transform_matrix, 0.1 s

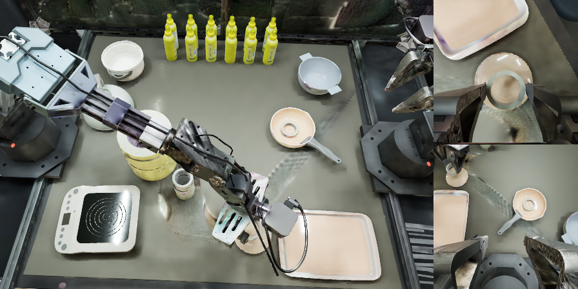R -3 -323 267, -2 51 -86, 100 4 0, 43. L -203 -78 55, -22 -35 -91, -87 49 2, 45. Camera -368 2 730, 48 0 -88, 4 -100 2
right matrix: -0.033 0.999 -0.020 -0.003 0.861 0.038 0.507 -0.323 0.507 0.000 -0.862 0.267; gripper: 0.043
left matrix: -0.443 -0.869 -0.222 -0.203 -0.797 0.495 -0.347 -0.078 0.411 0.023 -0.911 0.055; gripper: 0.045

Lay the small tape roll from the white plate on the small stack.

right matrix: -0.032 0.999 -0.020 -0.003 0.862 0.038 0.506 -0.324 0.506 -0.001 -0.862 0.267; gripper: 0.044
left matrix: -0.438 -0.874 -0.212 -0.171 -0.808 0.486 -0.334 -0.036 0.395 0.025 -0.918 0.104; gripper: 0.034
